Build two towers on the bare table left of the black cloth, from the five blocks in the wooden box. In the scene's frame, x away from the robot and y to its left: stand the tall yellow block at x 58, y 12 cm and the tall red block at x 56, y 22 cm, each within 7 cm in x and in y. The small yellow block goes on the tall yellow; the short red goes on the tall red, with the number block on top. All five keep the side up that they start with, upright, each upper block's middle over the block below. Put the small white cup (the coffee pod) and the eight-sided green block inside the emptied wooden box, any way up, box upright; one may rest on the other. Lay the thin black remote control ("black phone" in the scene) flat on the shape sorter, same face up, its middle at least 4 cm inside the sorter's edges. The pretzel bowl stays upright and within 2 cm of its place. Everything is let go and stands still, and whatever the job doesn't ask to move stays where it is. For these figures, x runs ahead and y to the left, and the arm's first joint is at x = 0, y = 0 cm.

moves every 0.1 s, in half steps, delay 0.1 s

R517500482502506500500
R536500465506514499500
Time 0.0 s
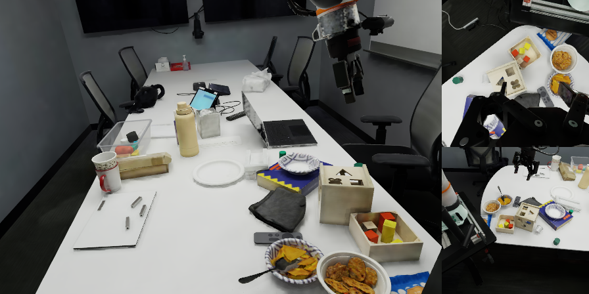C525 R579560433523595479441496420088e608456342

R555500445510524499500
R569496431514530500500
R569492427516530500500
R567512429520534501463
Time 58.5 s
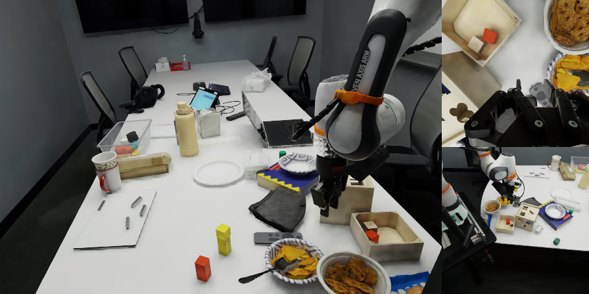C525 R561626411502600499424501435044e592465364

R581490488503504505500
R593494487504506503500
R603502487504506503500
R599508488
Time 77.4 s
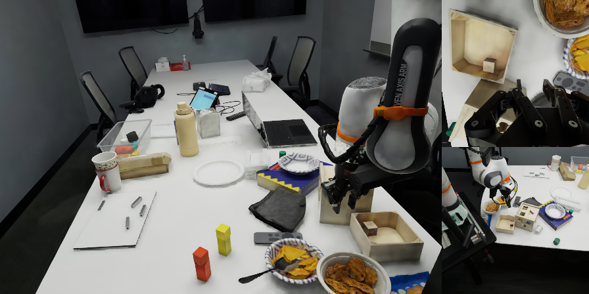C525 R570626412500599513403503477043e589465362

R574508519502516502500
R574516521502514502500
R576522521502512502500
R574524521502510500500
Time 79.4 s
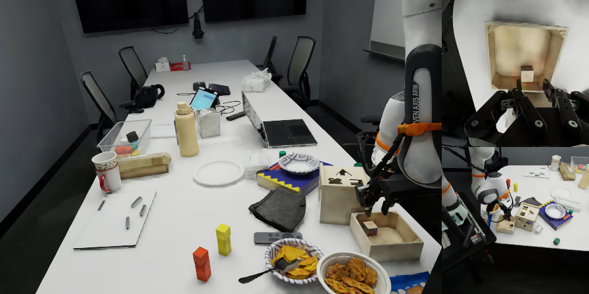C525 R592635416499599516400500497043e590473377

R505506509
R504504503
hold
hold
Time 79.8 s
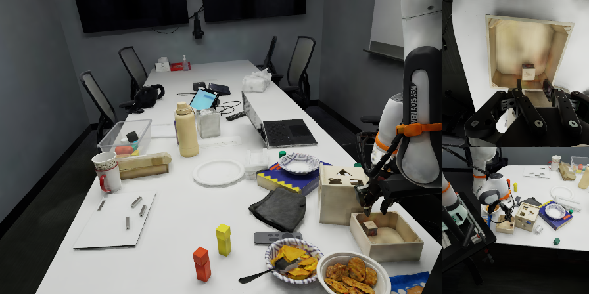C525 R593636418499599516400500495043e590474378

hold
hold
hold
R500506500500488500500
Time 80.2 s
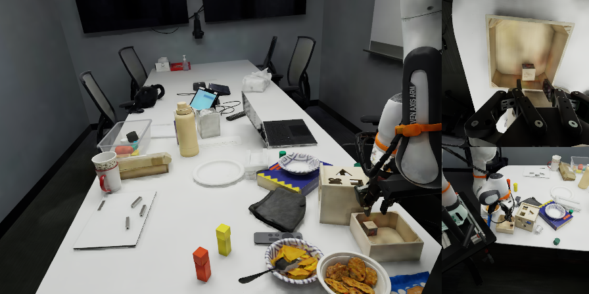C525 R593636418499599516400500495043e590474378

R500514502500474500500
R500526502500476500500
R499534504500484502500
R497542504502490502500
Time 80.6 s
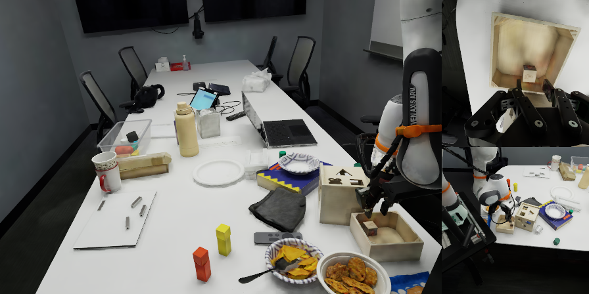C525 R593637417500599515401502487043e590476380

R493546503502494502500
R493538503
R493536505
R495530507
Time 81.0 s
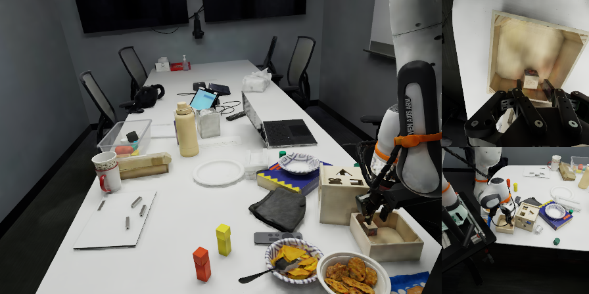C525 R594643417500599514401502484043e587481384

R495528507
R493524507
R493522505
R493522505e497528522
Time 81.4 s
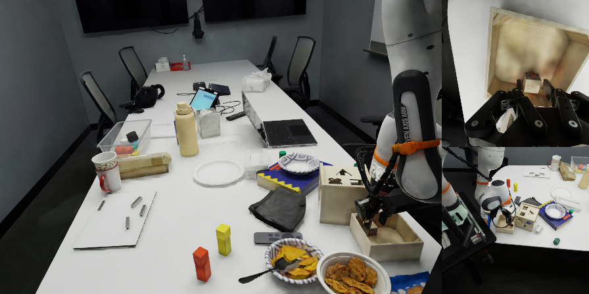C525 R594646417500599514401502483043e586485387

R493522505e499528522
R495518505
R497512506
R499506506
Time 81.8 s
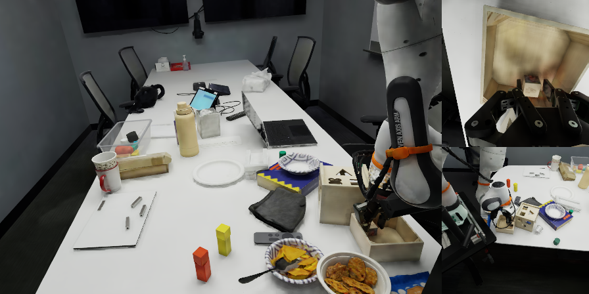C525 R593649417500599514401502484043e585487389

R499502506
R497500506
hold
hold
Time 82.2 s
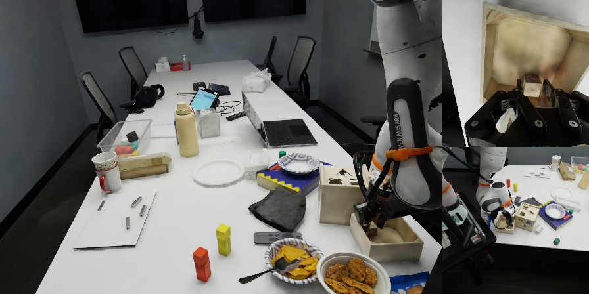C525 R593649418499599515401501484043e585488390

hold
hold
hold
hold
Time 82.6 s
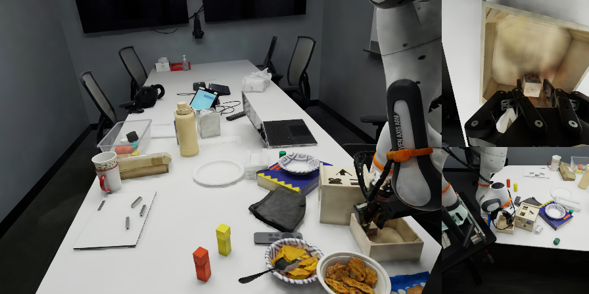C525 R593649418498599516401501484043e585488390

hold
R500500498500500500460
R500500498500500500460
R500498498500500500460
R500498498500500500470
